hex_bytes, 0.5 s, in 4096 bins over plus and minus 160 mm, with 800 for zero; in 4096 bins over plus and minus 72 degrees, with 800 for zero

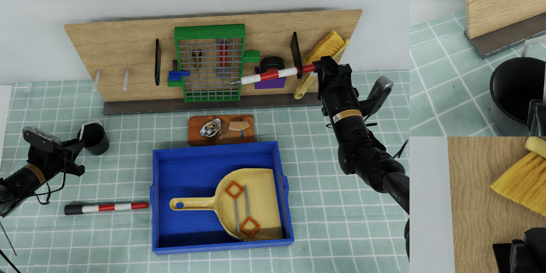R 235 618 471, -13 9 99, 1 100 -8, 24. L -344 776 373, 39 50 77, 89 0 -45, 5. Camera 858, -4 89 45, 100 4 0

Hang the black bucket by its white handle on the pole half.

800800800800800800FFFAE1A1C8517AD7B791EFFF
